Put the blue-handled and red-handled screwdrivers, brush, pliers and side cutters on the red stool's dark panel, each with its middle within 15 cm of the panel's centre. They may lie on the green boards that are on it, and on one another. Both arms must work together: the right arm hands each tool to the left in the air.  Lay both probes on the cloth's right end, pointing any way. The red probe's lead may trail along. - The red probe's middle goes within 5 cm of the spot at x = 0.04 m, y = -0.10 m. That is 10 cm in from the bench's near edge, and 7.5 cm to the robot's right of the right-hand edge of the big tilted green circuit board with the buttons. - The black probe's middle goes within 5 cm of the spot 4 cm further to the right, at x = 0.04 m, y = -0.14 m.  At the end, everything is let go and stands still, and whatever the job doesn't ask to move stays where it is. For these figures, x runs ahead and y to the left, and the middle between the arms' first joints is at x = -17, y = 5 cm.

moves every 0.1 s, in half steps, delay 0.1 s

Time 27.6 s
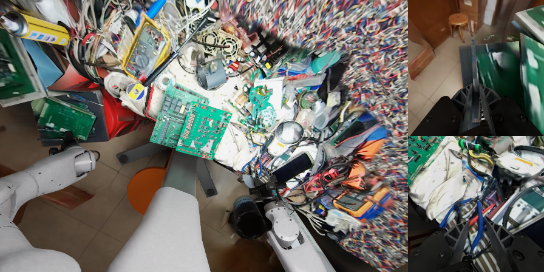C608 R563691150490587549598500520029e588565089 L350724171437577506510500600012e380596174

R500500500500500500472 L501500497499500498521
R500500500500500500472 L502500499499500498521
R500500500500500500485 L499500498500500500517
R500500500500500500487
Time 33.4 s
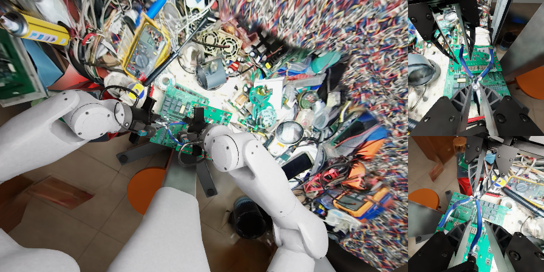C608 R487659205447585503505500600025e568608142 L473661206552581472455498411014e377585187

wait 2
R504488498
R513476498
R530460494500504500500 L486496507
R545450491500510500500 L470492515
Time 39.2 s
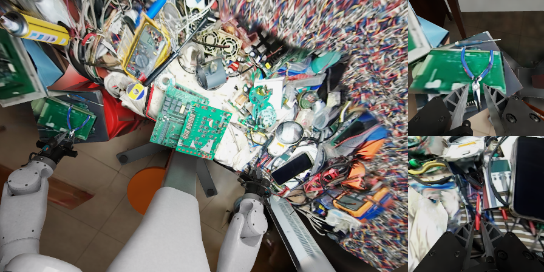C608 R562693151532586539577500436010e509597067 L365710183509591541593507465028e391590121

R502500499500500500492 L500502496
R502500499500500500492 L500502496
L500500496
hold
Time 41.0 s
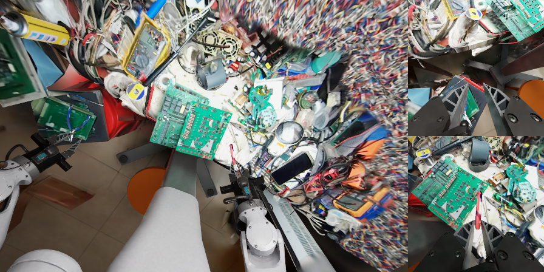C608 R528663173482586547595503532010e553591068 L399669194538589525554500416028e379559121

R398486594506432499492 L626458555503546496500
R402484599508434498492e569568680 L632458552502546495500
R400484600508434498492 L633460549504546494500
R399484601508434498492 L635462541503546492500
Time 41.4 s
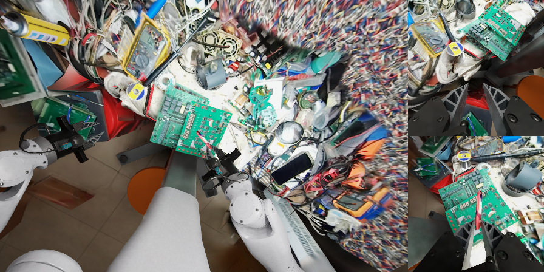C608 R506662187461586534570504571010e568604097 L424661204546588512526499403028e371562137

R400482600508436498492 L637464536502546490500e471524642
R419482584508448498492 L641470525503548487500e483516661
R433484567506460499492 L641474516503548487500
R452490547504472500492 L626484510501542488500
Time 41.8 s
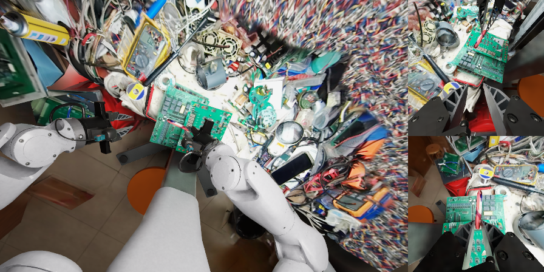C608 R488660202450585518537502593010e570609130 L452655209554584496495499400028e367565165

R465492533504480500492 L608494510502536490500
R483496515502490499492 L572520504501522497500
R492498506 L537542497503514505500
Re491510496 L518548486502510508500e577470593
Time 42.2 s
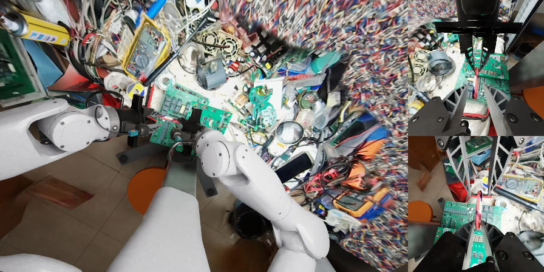C608 R482659208449585514526500597010e568608142 L473654211560579487477501403028e378552203

Re489510492 L516540483497504504500
R496498500 L507522492
L499510498
hold
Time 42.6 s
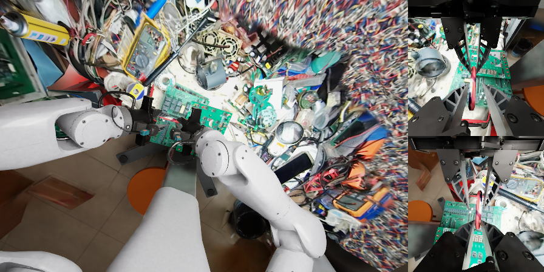C608 R482659208449585513525500597010e567609141 L476660209557580485474500403028e388549215

hold
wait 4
L500500500500500500472
L500500500500500500472
L501500497500500500485
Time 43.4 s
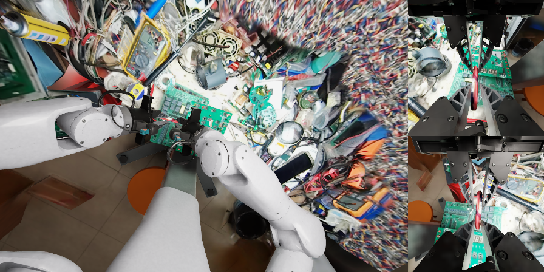C608 R482659207449585513525500597010e566610141 L476660210557581485475500403014e388549215

L500498496500502500490
L500498496500502500490
L499500494498500501490
L499500494
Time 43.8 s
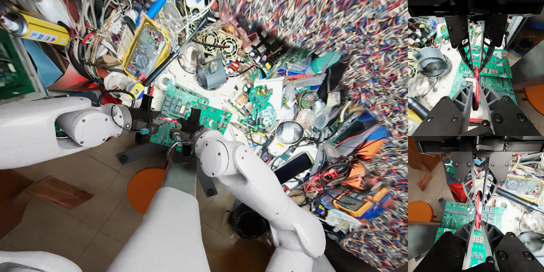C608 R482659208449585513525500597010e566610141 L476660210557581486474501403011e388549215

L499500494
L502500495
L502500495
L499500494
L499498494
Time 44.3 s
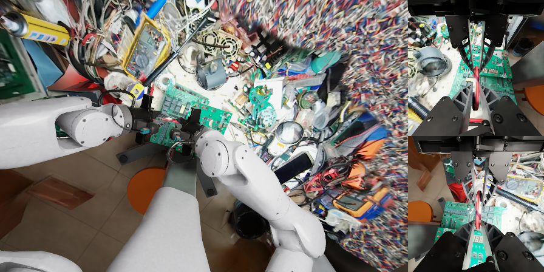C608 R482659208449585513525500597010e566610141 L476660210557581486475501403011e388549215

L499498494
L499500494
L499500494
L499500494
L499500494
L499500494
L499500494
R500500500500500500520 L499500494
R500500500500500500520 L499500494
R500500500500500500515
R498500496 L503500505
R497500495 L501500506
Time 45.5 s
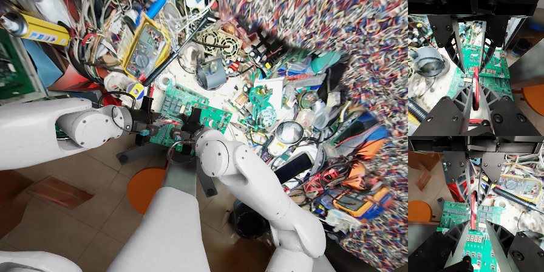C608 R482659208449585514525499597028e567609141 L476660209557581484474499403011e388549215

R497500495 L501500506
R498500496 L501500506
R502494495 L501500506
R506486495 L501500506
R514472493 L485496510
R522462491 L466492513
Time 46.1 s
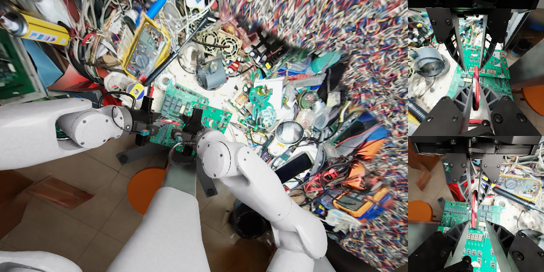C608 R483657208449585514526500597029e568609141 L475660209557581484474499404011e386550212

R539462485500502500500 L431490515502484504490
R553468480 L404490515503468505490
R572488470497502495500 L396486503502448504490e403628202
R587506463496504493500 L356488508503430510490e454564205
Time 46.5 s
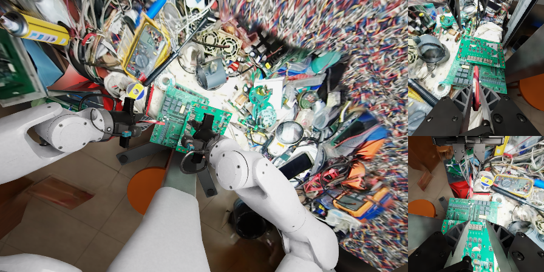C608 R492651205450585514527500596029e574604136 L462659209555583489482499402011e371559187

R594514459496506493500e539472426 L324504488498420514490e495502233
R595516457496506493500e533470423 L326516476497424515490
R591518454496504496500 L348526465496432511490
R591518454495504494500 L355532461496434506490
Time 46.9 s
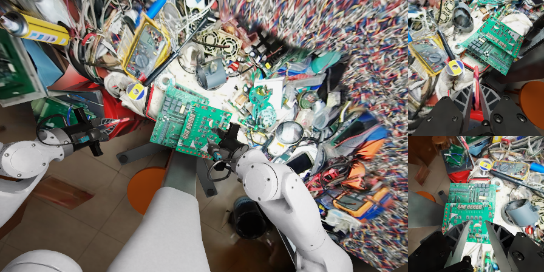C608 R510652199454587515530499596029e582598124 L432660208547587515530500405011e369563142

R594518455495506494500 L354542455496434504490
R592516456496506493500 L356546454498436505490
R594518455496506493500 L361548452497436504490
R591516454495506494500 L364550448496436502490
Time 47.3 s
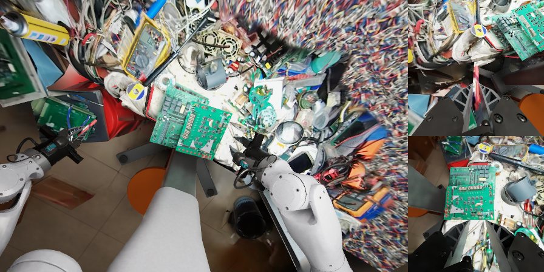C608 R528655191458589516533499594029e587588111 L404668200534588532569500427011e379560121

R593524453494506492500 L365550450498436501490
R592530456494506492500 L366552452498436501490e530528471
R584542457494506492500 L366552452499438503490e525534483
R578552460495506494500 L367552451499440503490
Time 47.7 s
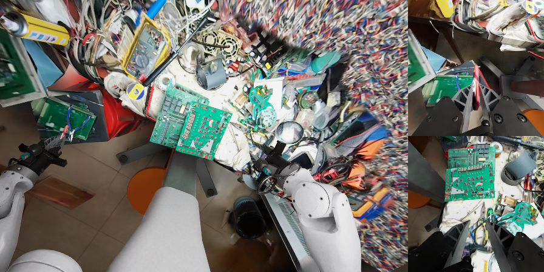C608 R546659184463592516536499593029e590579103 L376678190517589542593499464011e387565113

R556558465496506496500e493502481 L369558454501436502490
R539562471494506496500e490518489 L371566458501434502490
R514556479495504498500 L391584470505434502490
R508550485 L405598481511434504490
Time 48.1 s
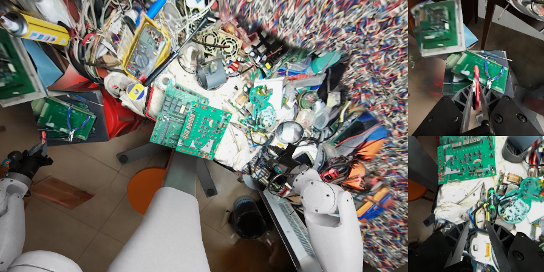C608 R558670180468594515540498592029e589578100 L350690180495589546600501509011e391577113

R498536487 L442596496513444503490
R497528490 L466590504513454503490
R494514492 L485566510512470501490
R494508492 L494546505507480501490
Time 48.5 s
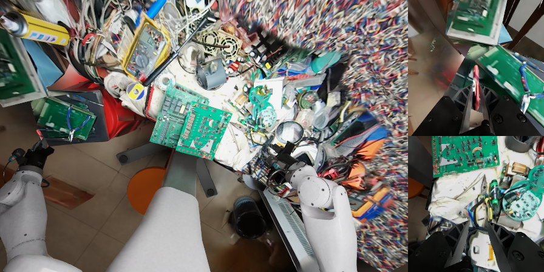C608 R560676179469594515540499592029e588580100 L338708179476585548590501543011e396594119

R492504493 L497522504503490501490
R493504495 L502508504
R493504495
R495504494
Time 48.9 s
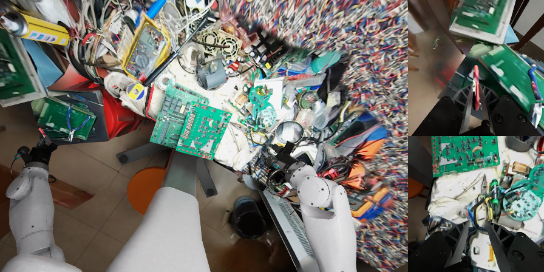C608 R560676179469594515540499592029e588580100 L338712179473584548587500549011e398598122

R495502494
R495502494
R493502495
R493502495
R493502495
R493502495
R493502495
R495502494
R496502496
R498502496
hold
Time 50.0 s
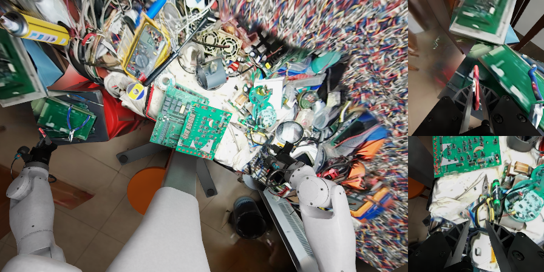C608 R559676178468594514540499592029e588581100 L338712180473584548587500549011e398599122

hold
R497512499 L500510500
R496522500 L500520500
R493540504499498498500 L502532504
R489550505499496498500 L501540506
R487544509 L501536506
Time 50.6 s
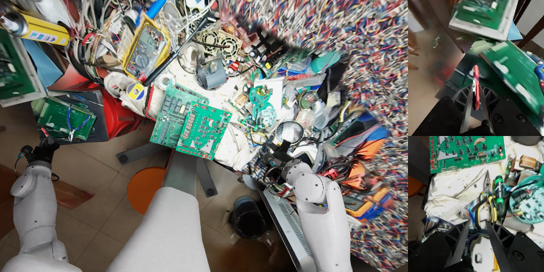C608 R559682178469594513539500592029e587584102 L338717179473584547587500549011e398601125

R491534509 L501526506
R495524507 L499518507
R496518504 L500514504
R497510504 L500508504
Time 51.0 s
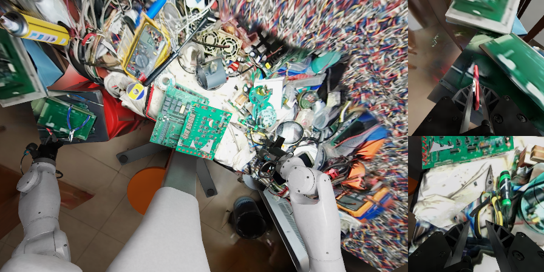C608 R557688179469594513538500592029e585589104 L338722179473584547587500550011e398605130

R500504504 L500502504
R502500504 L498498505
L498498505
L500498504
L500498504
L500498504
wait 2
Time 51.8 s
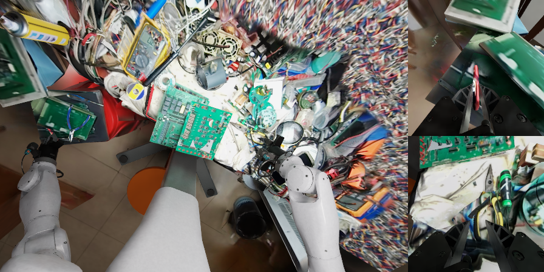C608 R557689179469594513538500592029e584590104 L338722179473584547587500550011e398605131

hold
hold
R500500500500498500472 L500500500500502500529
R500500500500498500472 L499500498500500500529
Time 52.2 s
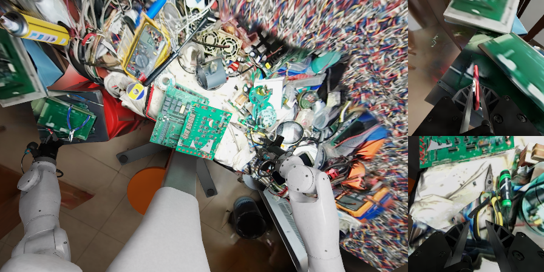C608 R557689179469594513538500592024e585590104 L338722180473584548587500549013e398605131

R499500498500500500482 L498500496500500500522
R499500498500500500482 L498500496500500500505
R499500498500500500482
hold
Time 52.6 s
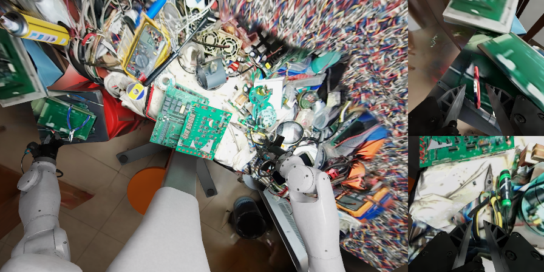C608 R557689179469594513538499593020e585590104 L338722180473584548587500548038e398605131

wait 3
R502494499 L500484500
R507490496 L500468500
R508476498 L503440496497504499500
R505464502 L506420495497510499500
R502452504 L519394493492532497500
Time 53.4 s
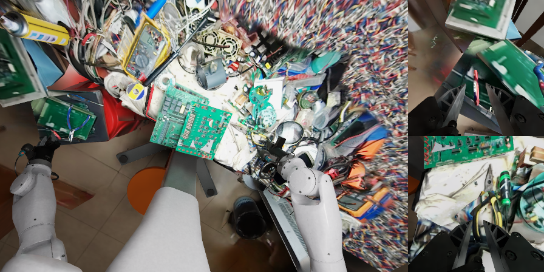C608 R558686178469594513538500593020e586588103 L338714180475584548588500547038e397599124

R504448503 L534380487484550495500
R500440504501500502490 L561386501486560498500
R496432506501498502490 L587402521491564500500
R475428517503494501490 L613426532495564498500
